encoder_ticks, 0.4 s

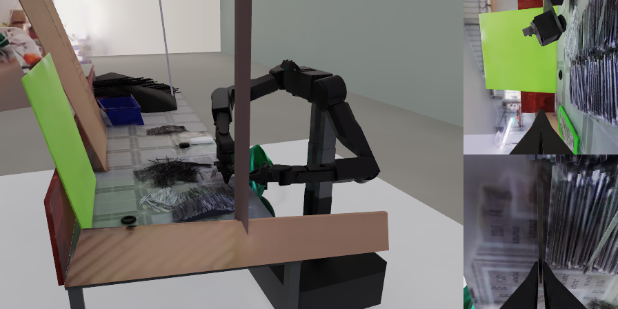R joints -73 1 109 -67 -73 18 64, 426 69 41, 0 1 -100, 100 1 0, 5. L joints -10 -37 -11 105 -56 2 4, 410 256 138, 93 -37 -3, -4 0 -100, 0. Camera 995 1683 795, -33 -88 -34, -94 35 0
1217,2061,3293,1286,1223,2252,2771,5,1937,1630,1922,3245,1409,2067,2089,0

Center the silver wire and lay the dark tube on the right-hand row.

1236,2045,3299,1320,1234,2261,2760,0,1936,1628,1923,3245,1410,2067,2089,0
